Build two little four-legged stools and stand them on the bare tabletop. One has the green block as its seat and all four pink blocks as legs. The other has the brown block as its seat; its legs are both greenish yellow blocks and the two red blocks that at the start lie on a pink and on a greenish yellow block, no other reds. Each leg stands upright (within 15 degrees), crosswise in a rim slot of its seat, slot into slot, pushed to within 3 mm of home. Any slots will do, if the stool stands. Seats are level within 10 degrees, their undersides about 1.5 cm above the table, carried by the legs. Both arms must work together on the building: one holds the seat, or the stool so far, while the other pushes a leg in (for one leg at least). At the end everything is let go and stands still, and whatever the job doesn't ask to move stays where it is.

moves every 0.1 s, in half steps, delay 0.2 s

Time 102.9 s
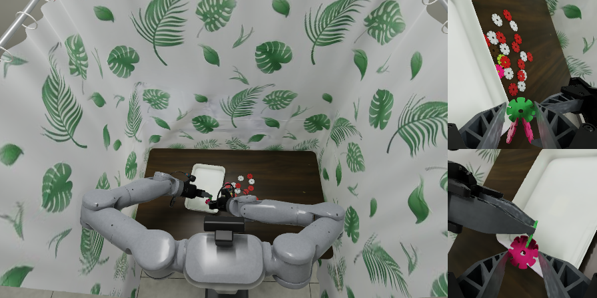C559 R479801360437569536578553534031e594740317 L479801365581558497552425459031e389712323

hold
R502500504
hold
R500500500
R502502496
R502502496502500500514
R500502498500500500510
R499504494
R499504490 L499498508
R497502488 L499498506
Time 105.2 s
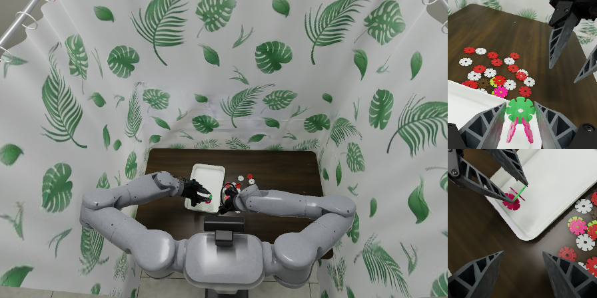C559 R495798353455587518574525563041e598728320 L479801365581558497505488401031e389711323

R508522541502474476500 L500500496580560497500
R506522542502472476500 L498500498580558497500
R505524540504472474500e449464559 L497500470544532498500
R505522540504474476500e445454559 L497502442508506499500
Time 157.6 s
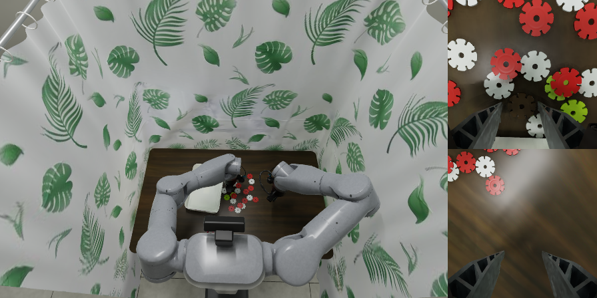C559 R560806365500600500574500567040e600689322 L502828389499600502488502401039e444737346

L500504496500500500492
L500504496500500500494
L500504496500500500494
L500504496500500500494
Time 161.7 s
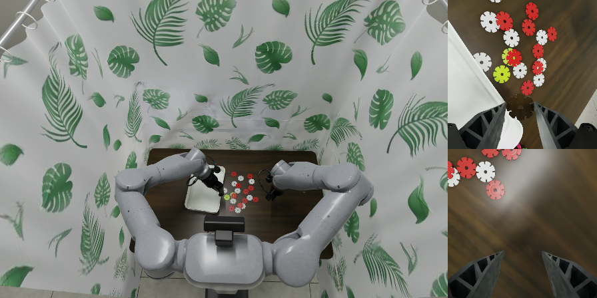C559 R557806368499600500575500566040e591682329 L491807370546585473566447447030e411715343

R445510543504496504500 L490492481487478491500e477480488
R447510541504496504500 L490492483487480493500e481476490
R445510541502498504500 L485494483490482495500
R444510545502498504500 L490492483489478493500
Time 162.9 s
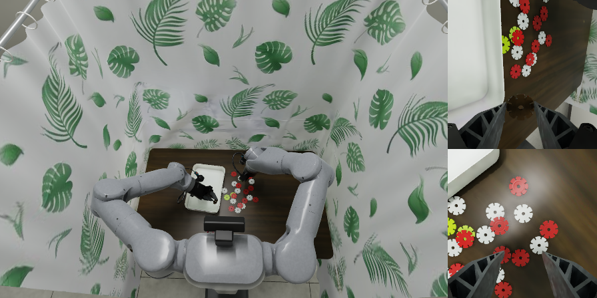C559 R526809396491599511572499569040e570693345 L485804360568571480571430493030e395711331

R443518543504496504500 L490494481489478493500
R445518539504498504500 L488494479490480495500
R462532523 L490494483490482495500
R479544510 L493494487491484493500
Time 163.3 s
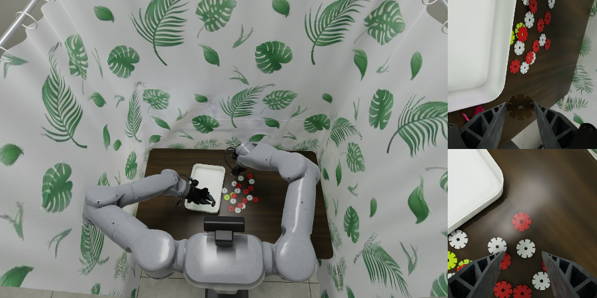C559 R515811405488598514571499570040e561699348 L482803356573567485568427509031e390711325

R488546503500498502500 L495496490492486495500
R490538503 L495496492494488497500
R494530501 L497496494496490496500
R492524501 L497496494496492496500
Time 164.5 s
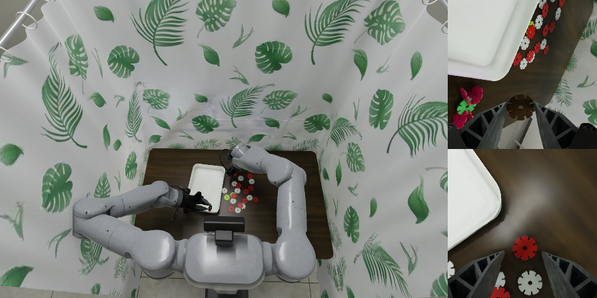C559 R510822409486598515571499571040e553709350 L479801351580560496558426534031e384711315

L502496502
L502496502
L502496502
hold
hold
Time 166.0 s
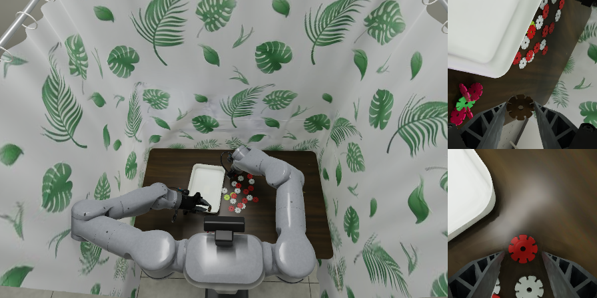C559 R511827409486598515571499571040e552713349 L478801350581559497556426536031e383711313

R500506500
R500506500
R500504498500500500484
R500504496500500500484
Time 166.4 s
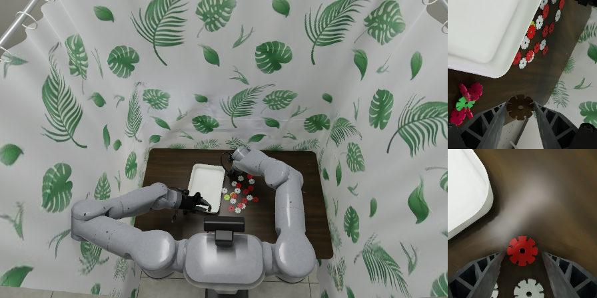C559 R511828409486598515571499571039e551715349 L478801350581559497556426536031e383711313

R500504496498500500492
R499504494498500500494
R501504494500500500494
R502504496500500500494
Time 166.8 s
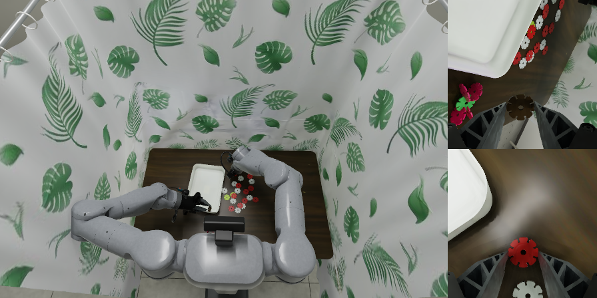C559 R510828410486598515571499571031e551715349 L478801350581559497556426536031e383711313

R501504494498500500504
R501504494
R502504496
R502504496
R502504496
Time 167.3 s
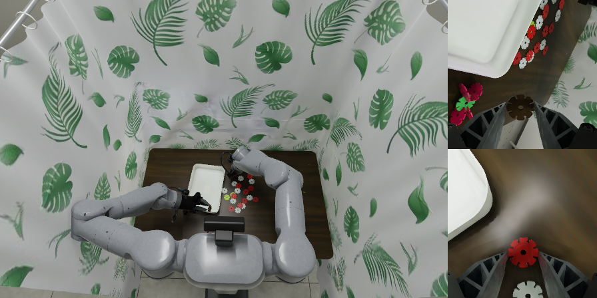C559 R510828410485598516571499571031e551715349 L478801350581559497556426536031e383711313

R502504496
R502504496
R502504496
R502504496
R502504496
R502504496
R502504496
R502504496
R502492498 L502500526
R502482498 L502500550
R500454500500504504500 L503500538
R499426506501508510500 L501502512
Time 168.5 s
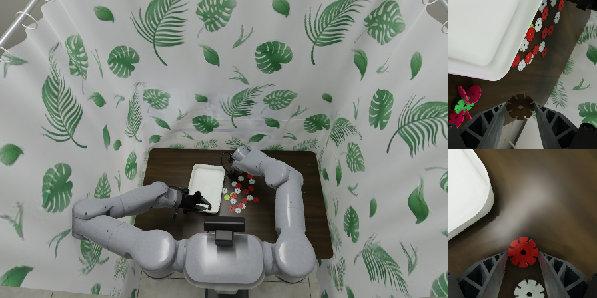C559 R510828409486598514570500571031e552713349 L478800353581559497556426537031e384711314

R499414508501508512500
R503444510503506506500
R493458487501508508500
R482458457499510514500
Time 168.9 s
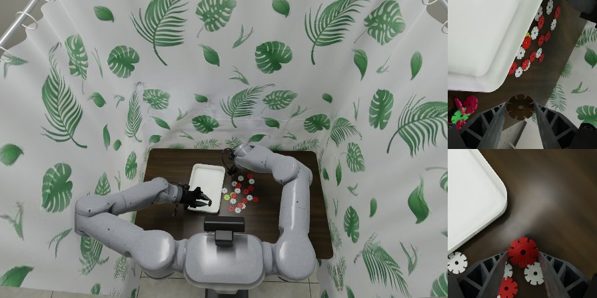C559 R510817407481597514573504568031e559705349 L478800357581559497556425536031e385711317

R480450452500510518500e575478480
R482458449500512518500e574490476
R479470444500512520500
R479476438498512518500
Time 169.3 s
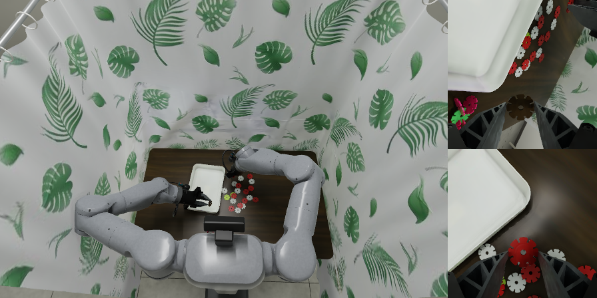C559 R507810398474595515577512563031e568701346 L479800357581559497556425536031e385711317

R487480467499508510500
R487478467501506510500
R480474454501510516500
R477474438498512518500e550512472
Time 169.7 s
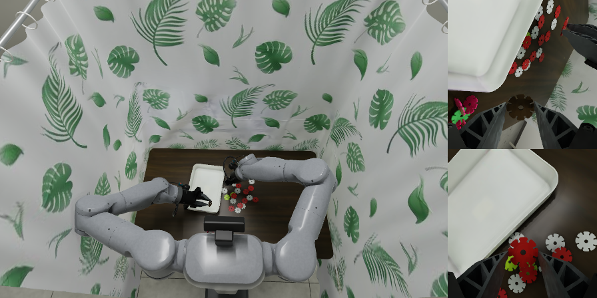C559 R503807387465593515579521557031e578701342 L479801357581559497556426536031e385711317

R487482467499508510500e534514479
R485484463499508512500
R480480452499510516500
R478480434497510516500
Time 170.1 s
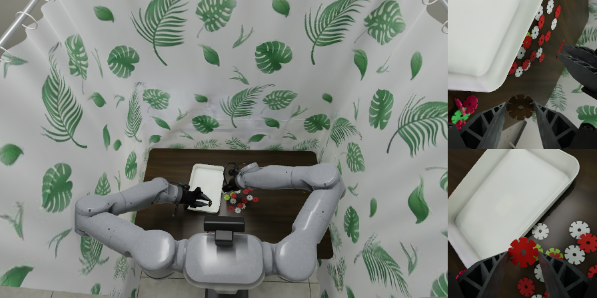C559 R499804377458589517580528552031e585702338 L479801357581559497556426536031e385711317

R489486463499508510500
R487484461497508510500
R482480451499510514500
R476480434498510518500e533530469
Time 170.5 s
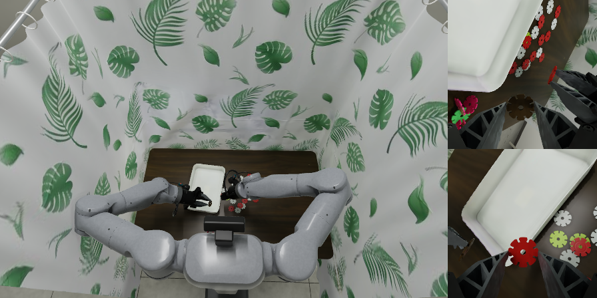C559 R495801367451585518581537547031e590704334 L479801357581559497556426536031e385711317

R489488461499508510500e524526478
R487488461497508510500
R478482454499510514500
R477484444497510514500
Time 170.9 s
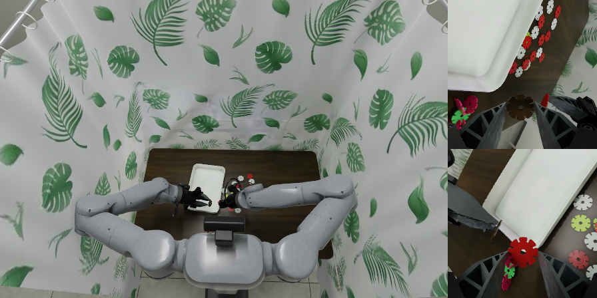C559 R492798356444580520580545541031e595708330 L479801357581559497556426536031e385711317

R486490459499506510500
R481502484501504506500
R474510500e485526511
R472510502e481526514
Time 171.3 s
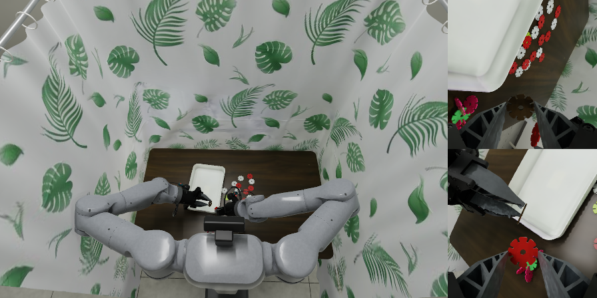C559 R488796347439576523578552536031e597711328 L479801357581559497556426536031e385711317

R476508504
R480506506
R485504507500500502500
R487504507
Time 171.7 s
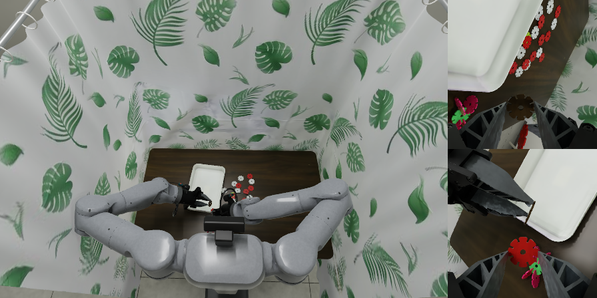C559 R483798346439575523578552536031e593715330 L479801357581559497556426536031e385711317

R487504507
R486502505
R488502505500502502500
R493500507
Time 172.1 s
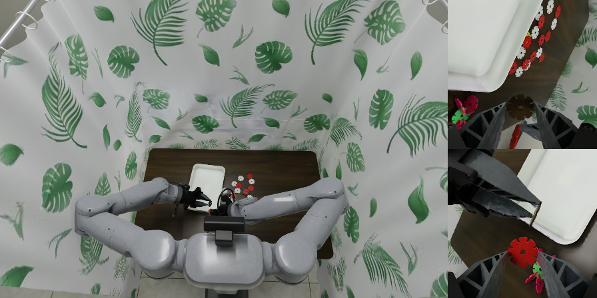C559 R480799346438575523577553536031e591717332 L479801357581559497556426536031e385711317

R497498506
R499496508
R499496508
R499496508
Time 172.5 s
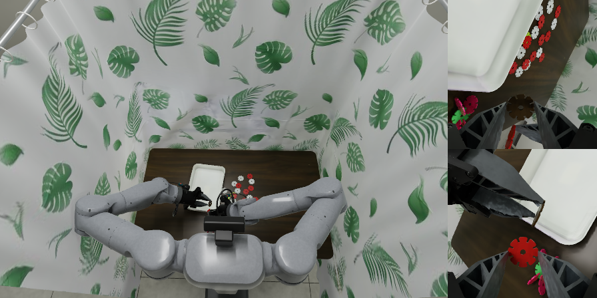C559 R479800346438575523577554535031e590718333 L479801357581559497556426536031e385711317

R499498506
R500498504
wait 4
R497504506
R495506512502500502500
R497506508
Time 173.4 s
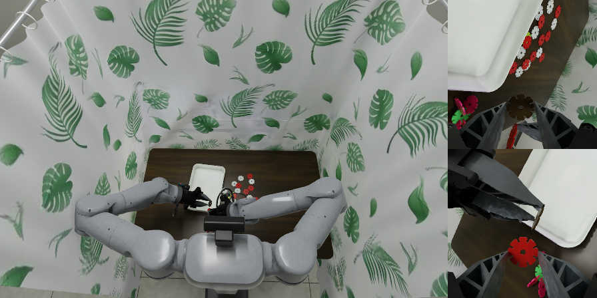C559 R479800348438575523577554535031e590718333 L479801357581559497556426536031e385711317

R498506502
R498504502
R500502502
R500502504
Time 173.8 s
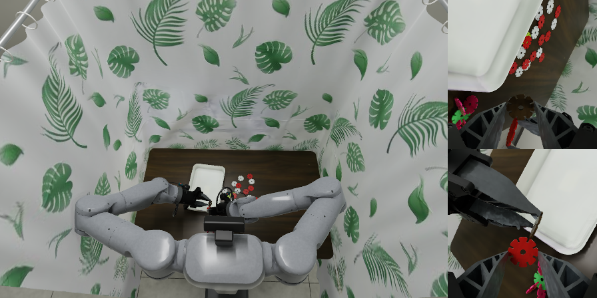C559 R479800349437574524577554535031e590718333 L479801357581559497556426536031e385711317

R501502508
R501500512
R499500512
R499500514
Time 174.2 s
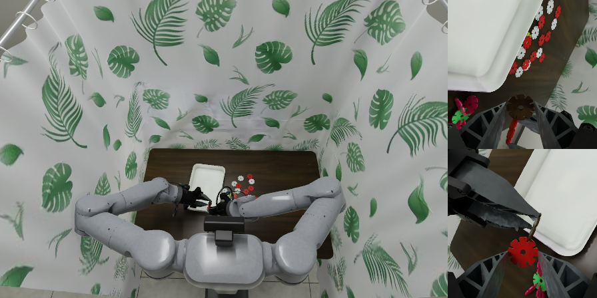C559 R479800350437574524576554535031e590718333 L478801357581559497556426536031e385711317

R501500516
R501498514
R501498514
R501498512 L502498496
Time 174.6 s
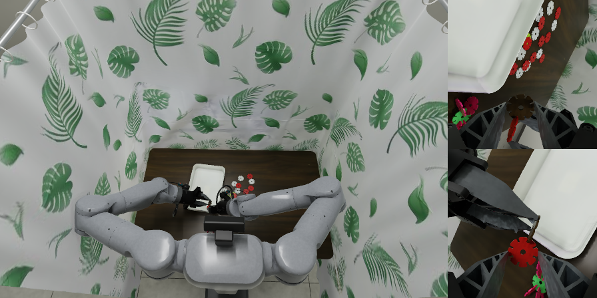C559 R478801351437574523576554535031e589718333 L478801357580559497556426536031e385711317

R501498512
R501498512
R501498512
R501500508
R501500506
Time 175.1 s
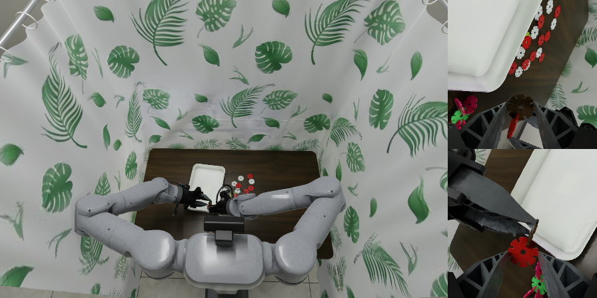C559 R479801352437574523576554535031e589718333 L479800357581559497556425536031e385711317

R501500506
R501500506
R501500506
R501500506
R501500506
R502498504
R502498504
R502500504
R500500504
R502500502
R502500498
L500502500500500500514
L500502498500500500507
R501502494
R501504490 L499500508
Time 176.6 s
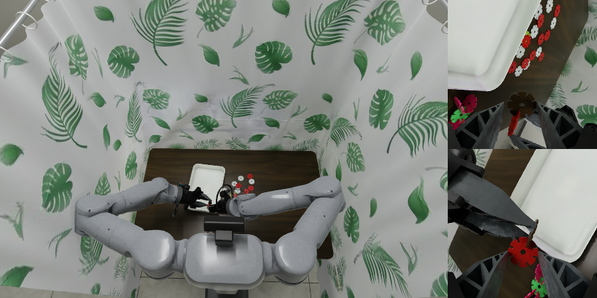C559 R479800353437574525577554535031e589718333 L479800356581559496556425536038e385711317

R499504490 L499500508
R499504492 L499500506
R499502494 L498500504
R499502494 L502502504496496500500
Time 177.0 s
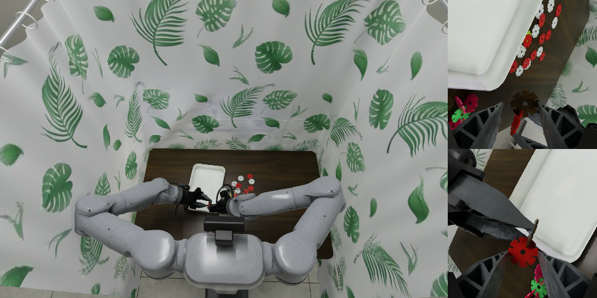C559 R479800353437574525577554535031e589718333 L479801356581559496556426536038e385711317

R500502496 L504504504492494501500
L504502502494496501500
hold
L502500498500500498487
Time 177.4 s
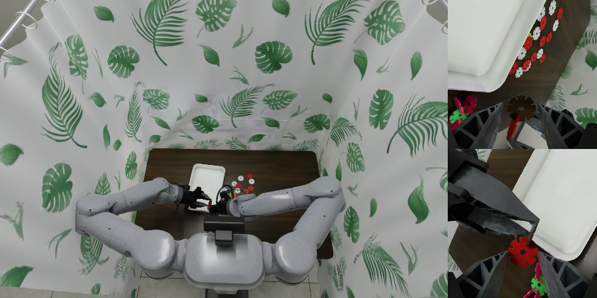C559 R479801352437574524577554535031e589718333 L479801357580559497556427539038e385711318

L502500498500500498487
L500502498498500500493
L500502498498500500494
L500500498500500500494
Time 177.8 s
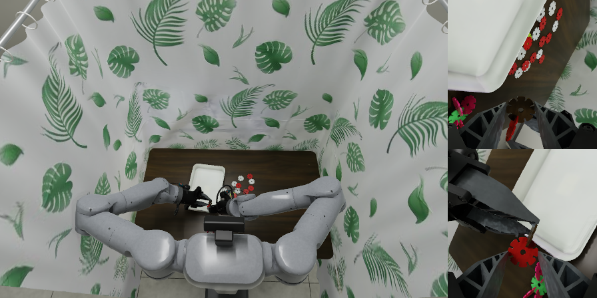C559 R479801352437574524577554535031e589718333 L479801357581559497555427540031e386711318

L500500498500500500494
R500498502500500500514 L500500500500500500504
R500498502500500500510
hold
